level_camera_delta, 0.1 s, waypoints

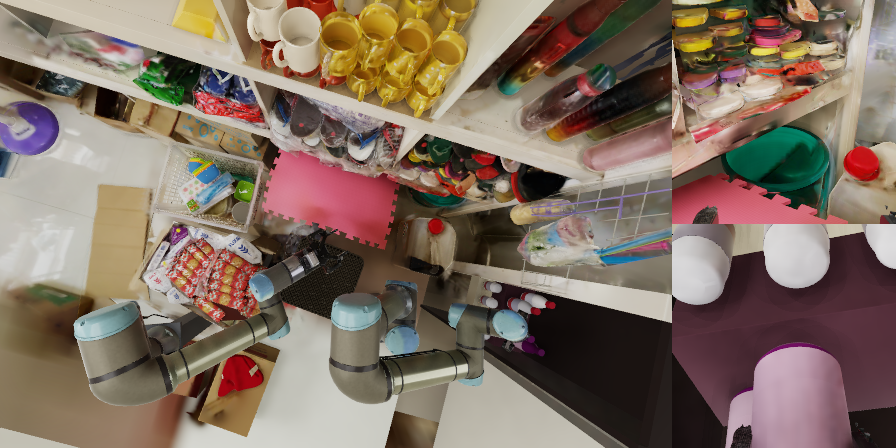R 668 953 -317, 59 75 -31, 47 -1 88, 46. L 56 944 -3, 80 41 44, 48 1 -88, 76. Camera 1601, 4 100 6, 100 -4 0

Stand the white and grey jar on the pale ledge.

R515517493501498500460 L500501499500500501499
